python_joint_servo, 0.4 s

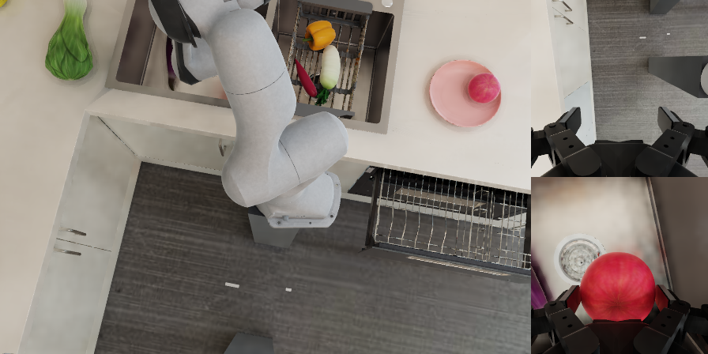R joints -51 38 -5 -142 6 183 -2, 231 -631 136, -1 -8 -100, -97 24 -1, 82. L joints -1 -40 0 -154 -1 114 46, 334 242 534, 1 -1 -100, -100 2 -1, 85. Camera -6 -7 1498, 4 -21 -98, -98 -18 0
right.servo_j([-0.886, 0.670, -0.082, -2.475, 0.113, 3.200, -0.031])
right.gripper.move(0.082)
left.servo_j([-0.013, -0.700, 0.005, -2.681, -0.015, 1.984, 0.797])
left.gripper.move(0.085)

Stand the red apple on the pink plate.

right.servo_j([-0.880, 0.651, -0.088, -2.489, 0.112, 3.192, -0.031])
right.gripper.move(0.042)
